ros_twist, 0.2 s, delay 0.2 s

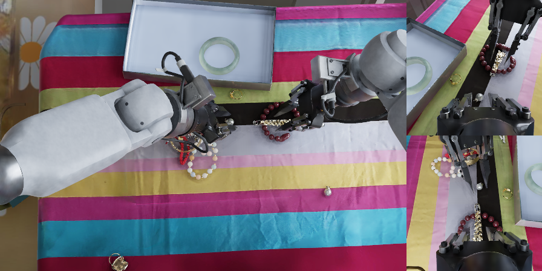R 581 -154 13, 0 50 -87, 100 0 0, 29. L 586 -59 14, 24 -53 -81, -91 -41 0, 30. Camera 170 13 1119, 33 -1 -94, -4 -100 0

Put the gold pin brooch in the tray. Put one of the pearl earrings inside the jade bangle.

right_twist: {linear: {x: -0.002, y: -0.001, z: 0.000}, angular: {x: -0.01, y: -0.01, z: 0.00}}
right_gripper: {position: 0.000}
left_twist: {linear: {x: 0.001, y: 0.001, z: 0.002}, angular: {x: -0.01, y: -0.02, z: 0.00}}
left_gripper: {position: 0.000}
